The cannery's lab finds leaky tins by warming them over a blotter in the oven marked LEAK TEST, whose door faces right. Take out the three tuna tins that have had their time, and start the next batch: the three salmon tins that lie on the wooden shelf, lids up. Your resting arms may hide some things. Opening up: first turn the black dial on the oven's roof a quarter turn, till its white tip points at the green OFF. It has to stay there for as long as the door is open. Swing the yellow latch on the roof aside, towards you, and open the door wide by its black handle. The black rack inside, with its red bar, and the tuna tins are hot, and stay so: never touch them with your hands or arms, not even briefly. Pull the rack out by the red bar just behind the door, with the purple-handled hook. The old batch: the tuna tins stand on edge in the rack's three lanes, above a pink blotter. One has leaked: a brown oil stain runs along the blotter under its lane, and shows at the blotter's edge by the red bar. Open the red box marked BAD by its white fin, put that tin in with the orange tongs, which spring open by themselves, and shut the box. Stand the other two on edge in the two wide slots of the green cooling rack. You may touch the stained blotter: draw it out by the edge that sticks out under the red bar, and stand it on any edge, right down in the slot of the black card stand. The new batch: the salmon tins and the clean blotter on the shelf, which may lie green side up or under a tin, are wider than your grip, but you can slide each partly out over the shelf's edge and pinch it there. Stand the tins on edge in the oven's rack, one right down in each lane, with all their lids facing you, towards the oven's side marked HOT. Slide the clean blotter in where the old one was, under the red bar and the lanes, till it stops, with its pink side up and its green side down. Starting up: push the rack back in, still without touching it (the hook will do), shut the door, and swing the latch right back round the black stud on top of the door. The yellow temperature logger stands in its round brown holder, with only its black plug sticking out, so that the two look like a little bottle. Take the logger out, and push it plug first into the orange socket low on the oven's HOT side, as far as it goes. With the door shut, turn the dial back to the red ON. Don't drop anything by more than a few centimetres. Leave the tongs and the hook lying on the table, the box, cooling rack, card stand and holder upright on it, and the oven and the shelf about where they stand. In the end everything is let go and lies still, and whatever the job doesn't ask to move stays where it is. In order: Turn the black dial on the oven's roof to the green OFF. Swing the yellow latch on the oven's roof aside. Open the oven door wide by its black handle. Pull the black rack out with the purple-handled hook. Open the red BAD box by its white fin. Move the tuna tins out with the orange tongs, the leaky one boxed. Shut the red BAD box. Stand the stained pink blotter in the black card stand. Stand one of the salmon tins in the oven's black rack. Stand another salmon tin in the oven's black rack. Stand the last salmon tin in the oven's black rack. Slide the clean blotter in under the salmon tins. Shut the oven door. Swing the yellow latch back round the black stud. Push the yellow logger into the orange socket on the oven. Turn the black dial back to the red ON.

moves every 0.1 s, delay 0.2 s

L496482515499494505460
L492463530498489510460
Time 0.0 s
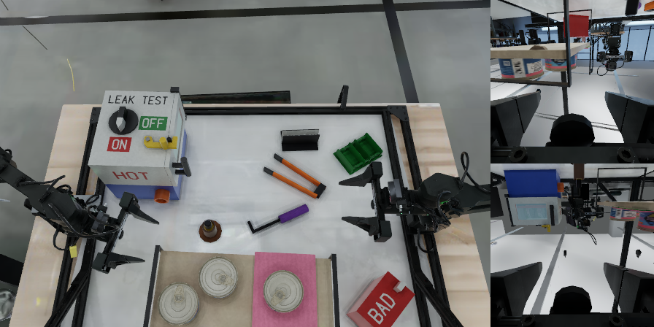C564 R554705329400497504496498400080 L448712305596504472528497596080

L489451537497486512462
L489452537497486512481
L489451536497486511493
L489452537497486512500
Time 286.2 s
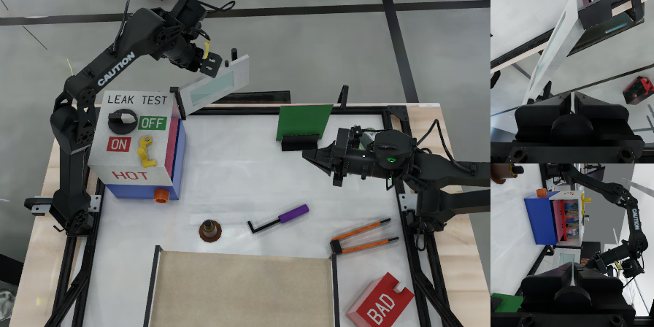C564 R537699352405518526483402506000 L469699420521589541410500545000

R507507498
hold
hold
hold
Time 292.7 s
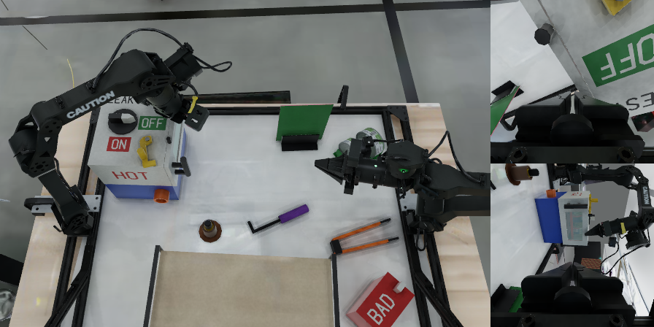C564 R541703351405518526483402506000 L461704384514596523413501549000

L500494498
L501501500
hold
hold
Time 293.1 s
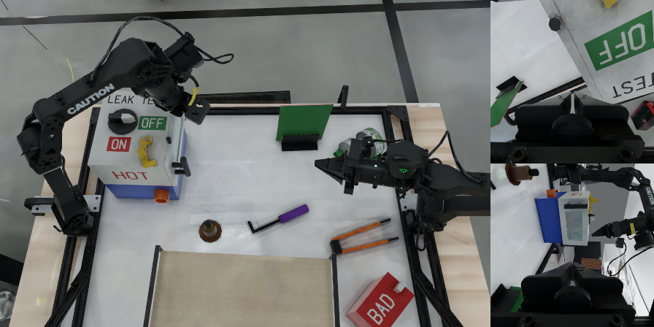C564 R541703351405518526483402506000 L462698383514596523413501549000

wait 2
L491491488498494495528
L483481475497488491528
L480476468496485489521
L480476469496485489500
L487486481497491493500
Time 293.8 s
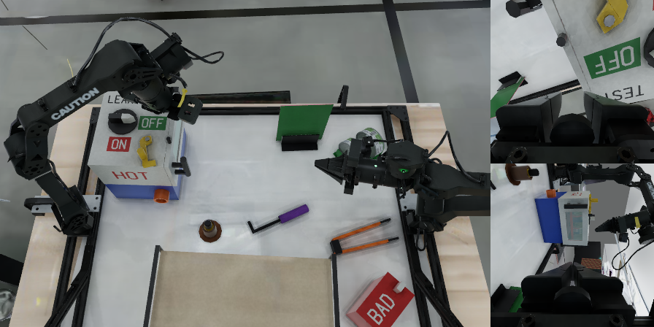C564 R541703351405518526483402506000 L457691376520595522408510537028

L496496493499497497500
hold
hold
hold
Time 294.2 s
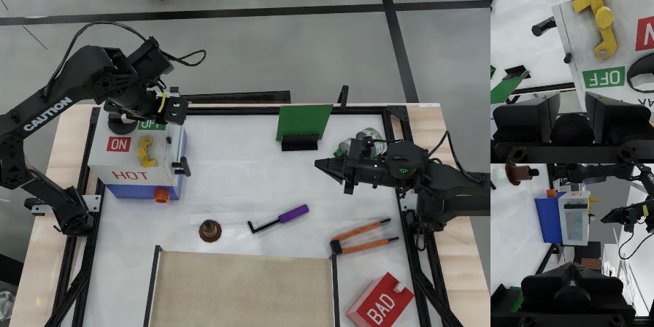C564 R541703351405518526483402506000 L454688371524595522406517529028

hold
L499500497499499499500
L495499491498495497500
L489499482495490494500
L485501476493486491500
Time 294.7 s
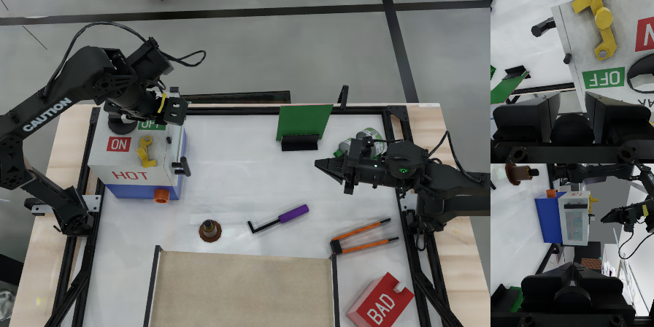C564 R541703351405518526483402506000 L453688370524594522405518527028

L482502472492484490500
L482503472491483490500
L483505474491485491500
L486505480493488493500
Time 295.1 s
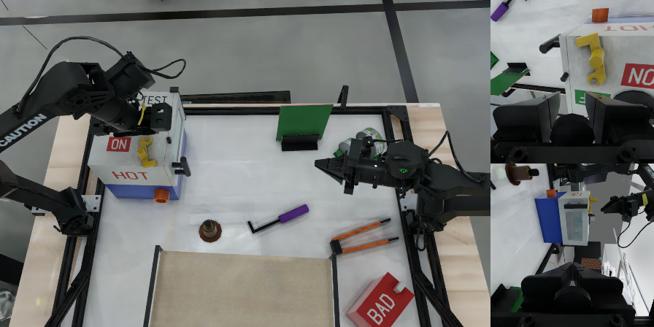C564 R541703351405518526483402506000 L446688359531593519405531503028

L491504488495493496500
L496502495498497499500
hold
hold
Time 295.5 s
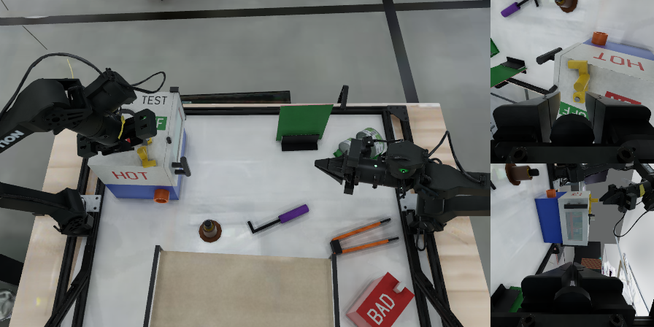C564 R541703351405518526483402506000 L442689354535592516408537489028

hold
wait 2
L500506500
L500512500
L500515500
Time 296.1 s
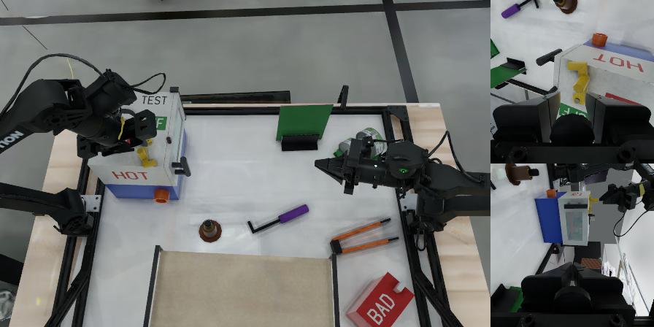C564 R541703351405518526483402506000 L442690353535592516408537490028

L500512500
L504510500497494498500
L509508501495489497500
L512505501493485496500
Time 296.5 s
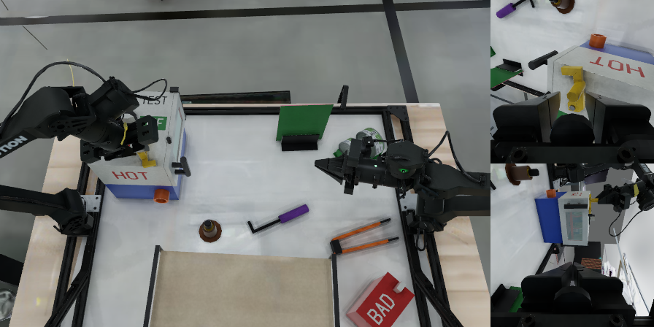C564 R541703351405518526483402506000 L442695354535592516408538488028

L513501502492483496500
L513499504492481496500
L513499505492481496500
L512499507492481496500
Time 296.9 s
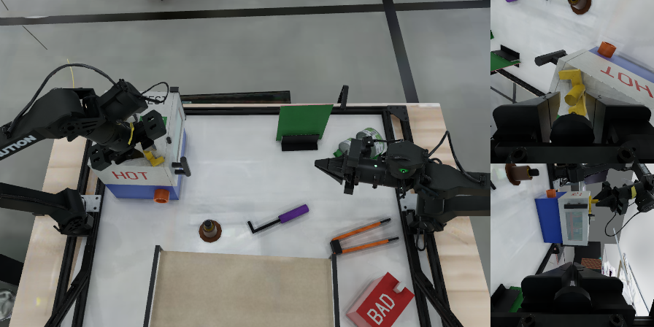C564 R541703351405518526483402506000 L447696355536592516416539462028

L511499508492481496500
L510500509493482497500
L508500509494484497500
L506499507496488498500
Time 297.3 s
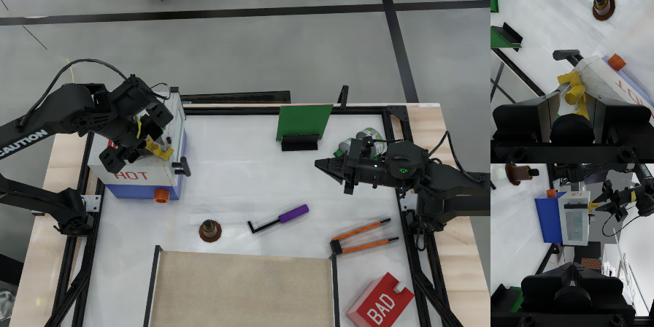C564 R541703351405518526483402506000 L451696358536592516431538438028

L504499507497490498500
L504499508497489498500
L504500508496488498500
L503500506497492499500
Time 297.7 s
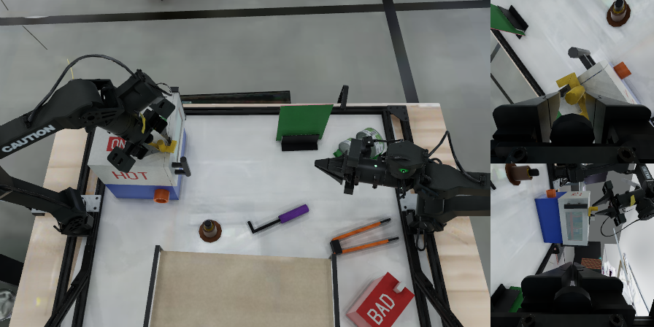C564 R541703351405518526483402506000 L453696361535592517443536426028

L502500503499497499500
L500500501
L500486500
L500472500
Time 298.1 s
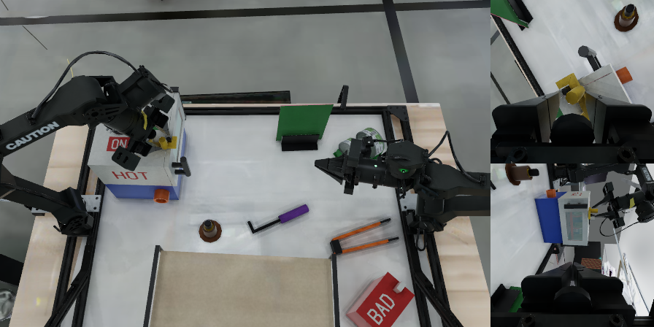C564 R541703351405518526483402506000 L454696362535592518450534421029

L500477501
L501492501
hold
hold
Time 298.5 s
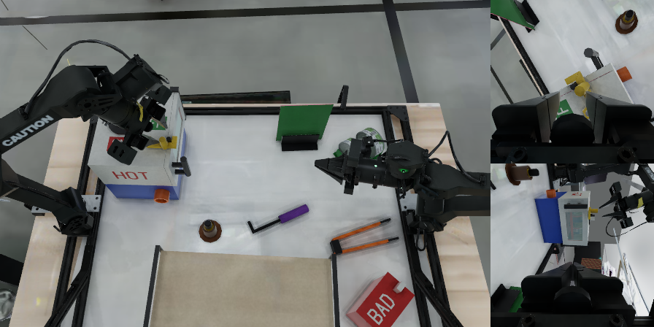C564 R541703351405518526483402506000 L454689362535592518450535421029

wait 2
R486490504500500500540
R471480508500500500540
R479482506523497495530
R493496502545493488510
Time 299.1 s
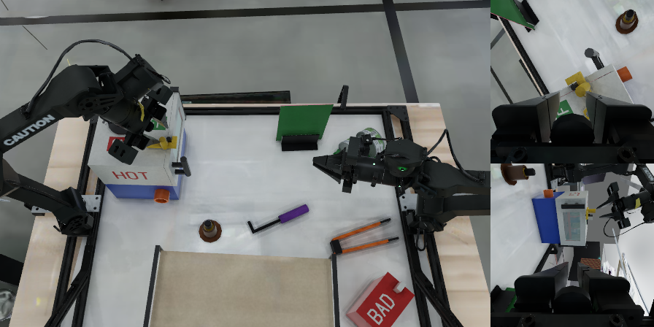C564 R536698352405517526484401506030 L454689363535592518450535421029

R500501500557491484500
R500500500557492484500
R500499500534495491500
R500499500511498497500
